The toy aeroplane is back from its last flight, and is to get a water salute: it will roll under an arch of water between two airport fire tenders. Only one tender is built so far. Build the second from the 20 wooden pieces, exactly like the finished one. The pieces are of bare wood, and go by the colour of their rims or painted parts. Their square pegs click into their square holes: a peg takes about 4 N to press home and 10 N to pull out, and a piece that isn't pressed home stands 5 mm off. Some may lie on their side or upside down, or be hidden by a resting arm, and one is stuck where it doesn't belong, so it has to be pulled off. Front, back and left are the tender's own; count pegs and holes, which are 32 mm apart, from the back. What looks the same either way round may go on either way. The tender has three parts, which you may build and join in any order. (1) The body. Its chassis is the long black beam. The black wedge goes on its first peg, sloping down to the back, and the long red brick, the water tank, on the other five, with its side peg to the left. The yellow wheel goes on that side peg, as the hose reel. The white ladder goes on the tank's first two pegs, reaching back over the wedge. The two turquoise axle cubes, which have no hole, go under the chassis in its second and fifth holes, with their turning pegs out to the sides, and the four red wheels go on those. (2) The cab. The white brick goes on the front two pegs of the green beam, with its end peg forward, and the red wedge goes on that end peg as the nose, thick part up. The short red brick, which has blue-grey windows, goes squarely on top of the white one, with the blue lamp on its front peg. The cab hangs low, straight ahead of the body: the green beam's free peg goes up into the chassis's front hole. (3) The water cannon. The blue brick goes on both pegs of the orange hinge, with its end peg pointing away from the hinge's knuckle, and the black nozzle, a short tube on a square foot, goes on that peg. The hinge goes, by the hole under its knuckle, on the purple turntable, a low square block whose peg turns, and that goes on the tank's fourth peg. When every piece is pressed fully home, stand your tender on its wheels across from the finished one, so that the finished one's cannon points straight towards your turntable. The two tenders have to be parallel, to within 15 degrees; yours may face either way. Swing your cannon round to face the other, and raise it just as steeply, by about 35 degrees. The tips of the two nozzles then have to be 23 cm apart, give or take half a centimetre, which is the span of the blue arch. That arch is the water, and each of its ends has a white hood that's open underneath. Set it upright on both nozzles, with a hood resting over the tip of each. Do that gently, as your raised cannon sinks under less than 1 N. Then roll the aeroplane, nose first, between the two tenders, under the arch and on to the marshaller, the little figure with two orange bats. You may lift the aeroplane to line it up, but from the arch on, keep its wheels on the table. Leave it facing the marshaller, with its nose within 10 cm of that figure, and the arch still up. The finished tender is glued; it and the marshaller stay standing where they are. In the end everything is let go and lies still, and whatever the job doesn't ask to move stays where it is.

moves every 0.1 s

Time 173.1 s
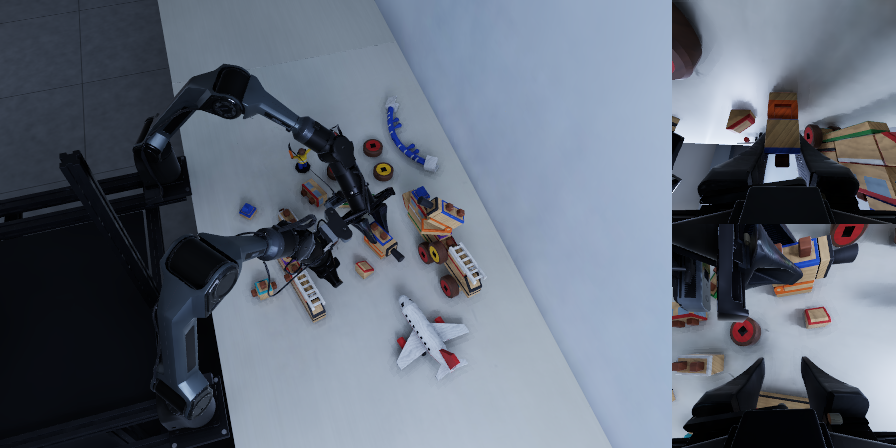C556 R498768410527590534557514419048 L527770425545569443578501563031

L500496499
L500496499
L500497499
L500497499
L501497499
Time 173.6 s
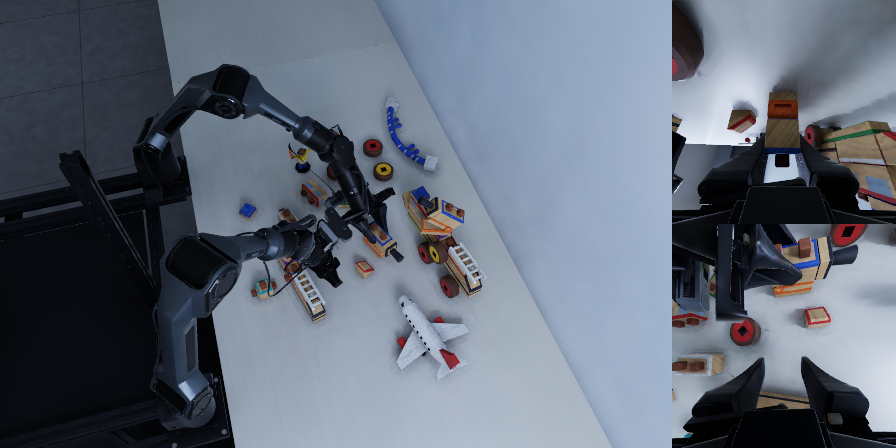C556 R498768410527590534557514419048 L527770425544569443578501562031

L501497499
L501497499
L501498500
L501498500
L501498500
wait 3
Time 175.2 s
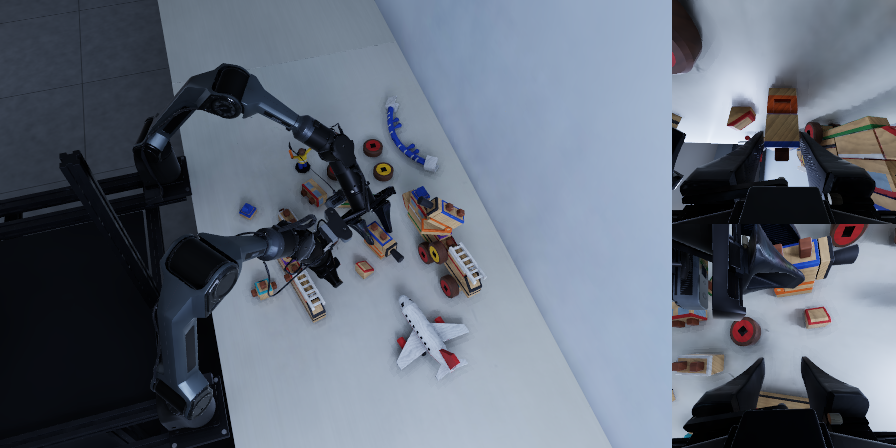C556 R498768410527590534557514419048 L527769425544569442579501562049

L498504500
L498504500
R496500512498498498536 L499504500
R492500523497496496536 L499503500
R483496541495492491522 L496499505
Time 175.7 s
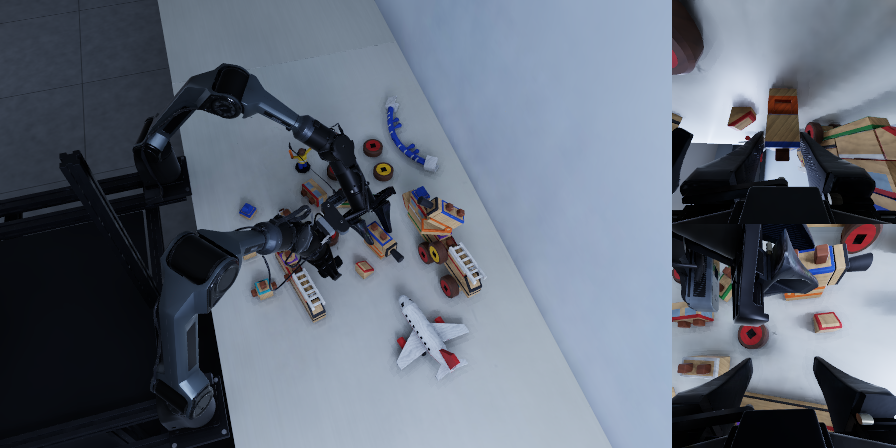C556 R496768415529589534560511421081 L527769425544569442579501562049

R476492552493489487500 L495495510
R475488554494491484500 L493485514501499499500
R477486549497493483500 L491478518501499498500
R479487548501497483500 L501468516501497493500
R478487550505499483500 L512460513501496489500
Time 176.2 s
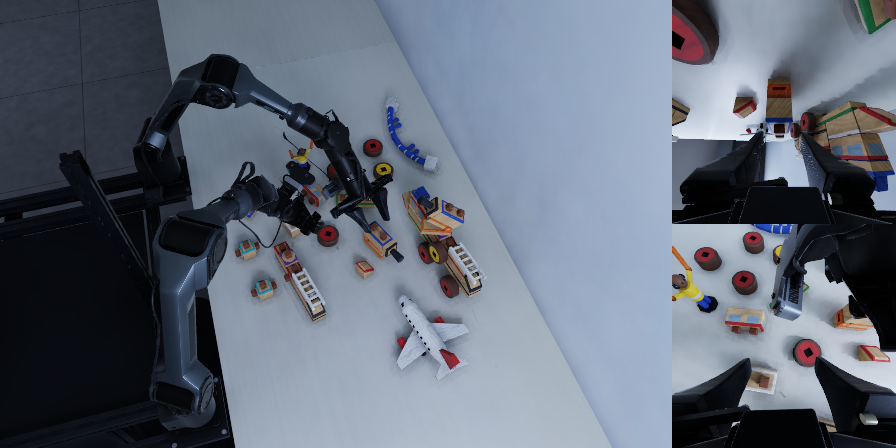C556 R485764439543582537571494430083 L526760428547567443578498562049

R483496552510504487500 L521446517502494484500
R487505553514508491500 L527434524502492481500
R500515540513509496500 L531435533504492481500
R513520526509509500500 L530443538505494482500
R517516513504506500500 L522460533505495486500
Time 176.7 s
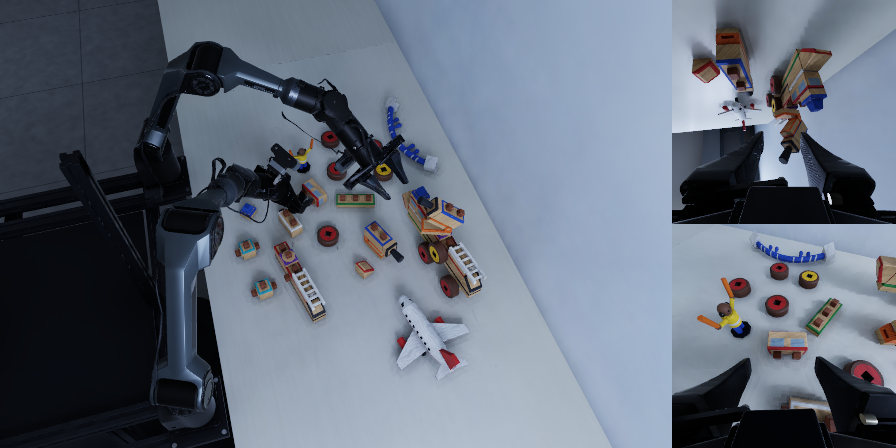C556 R480769458552572546566499425083 L536738437564556448572479567049

R515509507502503500500 L516473526505496490500
R510503502 L510484516503498493500
R507499501 L506490509502499496500
R505498500 L504494506502499497500
R505498500 L503494504
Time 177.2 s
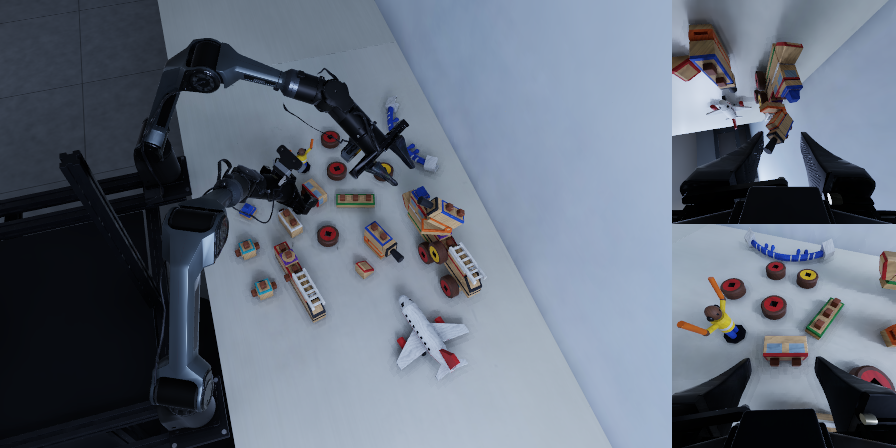C556 R483771459553571545565499424083 L539734442568554451569473567049

R505498499 L502495504
R505498499 L503495504
R504499499 L503496504
R502499499 L502497503
L501498503
L501499502
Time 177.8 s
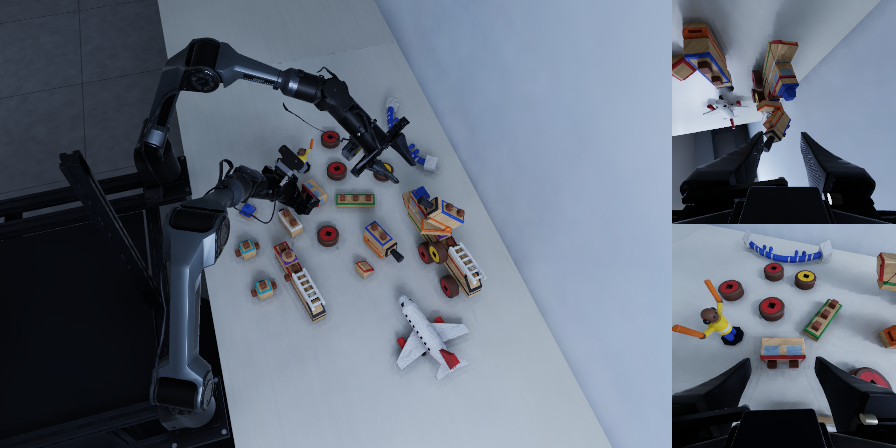C556 R484771459554571545565499424083 L539733443570553452568472567049

hold
hold
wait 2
R505505504
R510511508501501500500
R512514511
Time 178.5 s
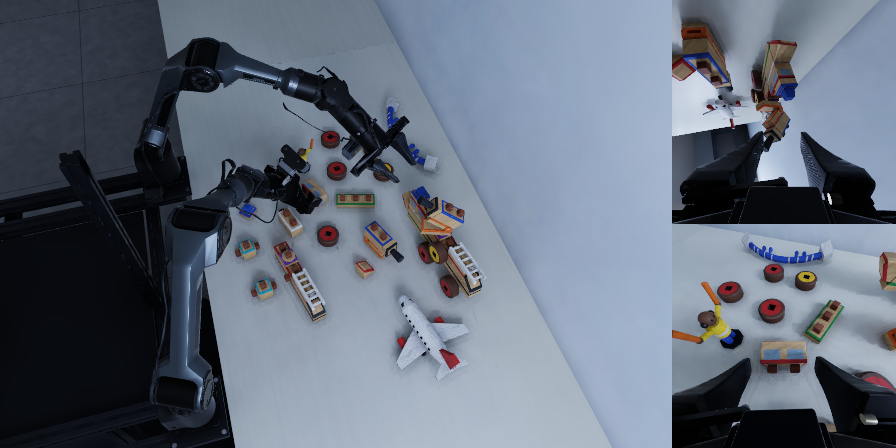C556 R485772460554571546564500424083 L539733443570553452568471567049

R513517510
R510513508
R507509506
R503505504
R501503502
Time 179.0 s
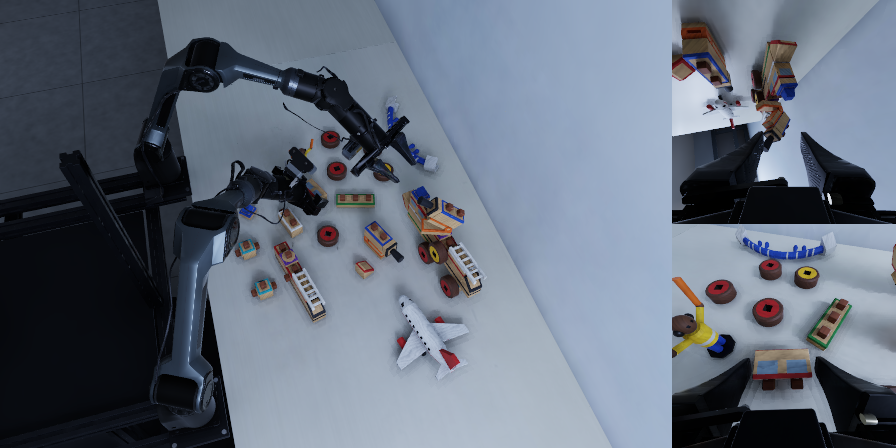C556 R489776463554571545563501423083 L539732443570553452568471567049

R500502501
hold
R500502501499499500469
R500502501499499500469
R500502501499499500481
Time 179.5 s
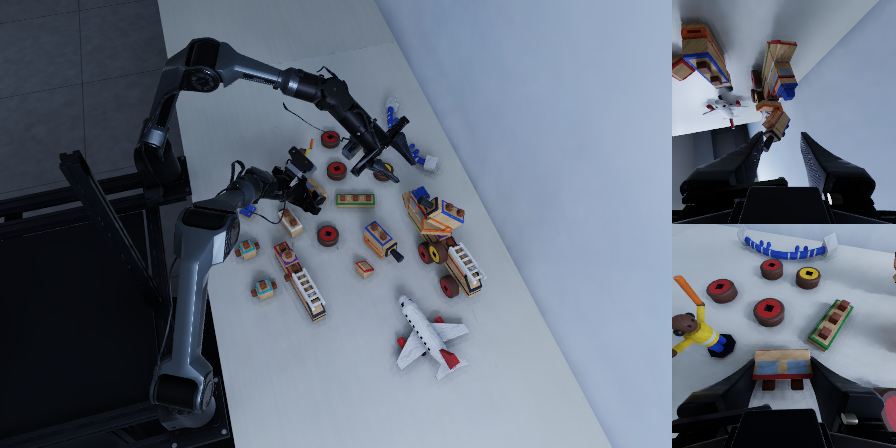C556 R489776463554571546564500423063 L539732443570553452568471567049

R500501500500500500490
R500501500500501500490
R500501499500501501490
R500501499
hold
hold
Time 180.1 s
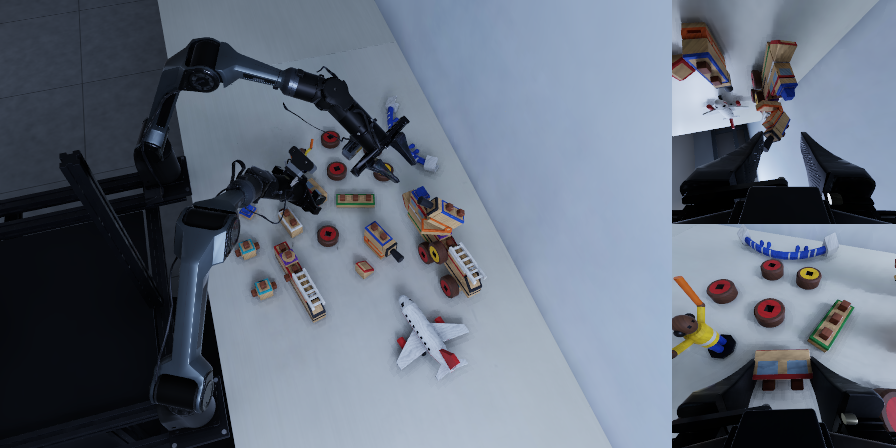C556 R489776463554571546564500423063 L539732443570553452568471567049

hold
R500494500
R500487500
R499475498494492494490
R497464497489484488490
R496460494481472479490
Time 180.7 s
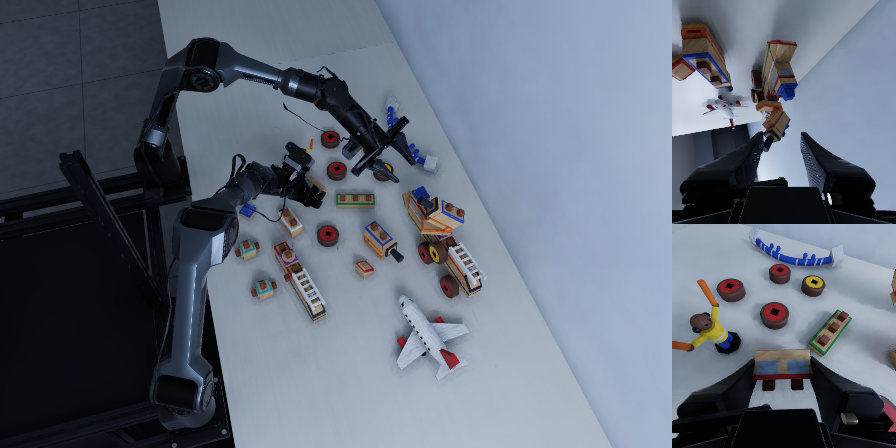C556 R488771463553571546572491432063 L539732443570553452568471567049

R495464491474464473490
R493472488469460469490
R492477486467458468490
R492480485466458467490
R491480485465458467490
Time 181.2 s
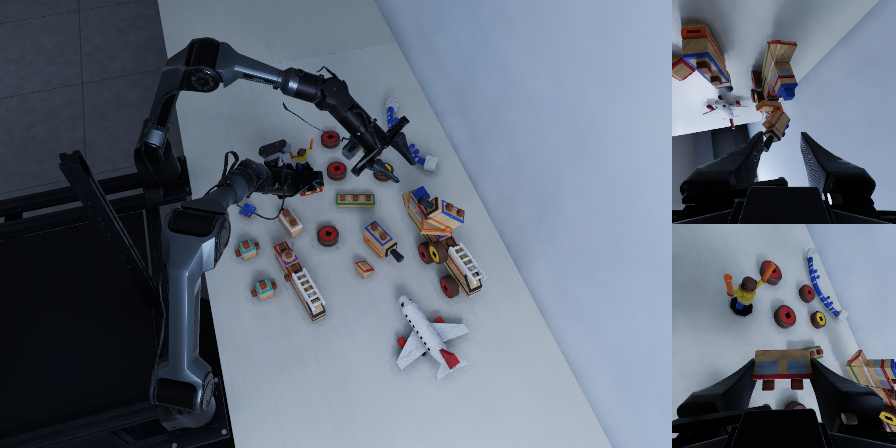C556 R487762457554570547582442493063 L539732443570553452568471567049

R490482484465458467490
R490483483465458467490
R490486482464458468490
R490488481464459468490
R490490480464459468490
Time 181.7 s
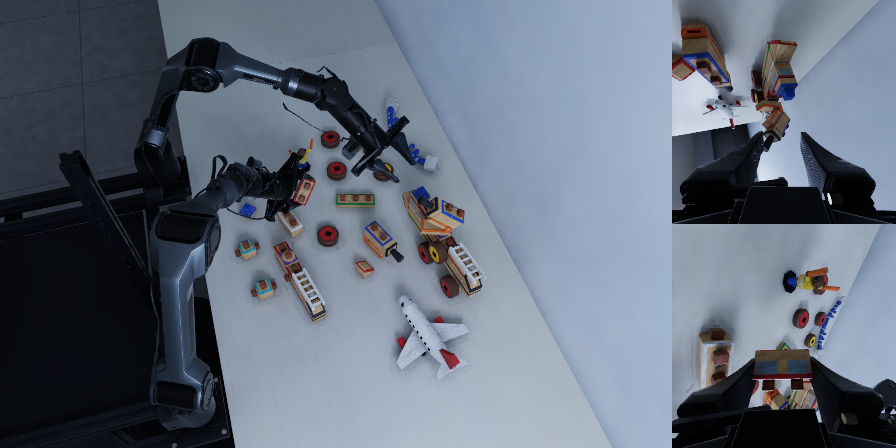C556 R484759451555570545541430559063 L539732443570553452568471567049

R489492480464459469490
R489494480463459469490
R490496480462459470490
R490500480462460470490
R490502480463461471490
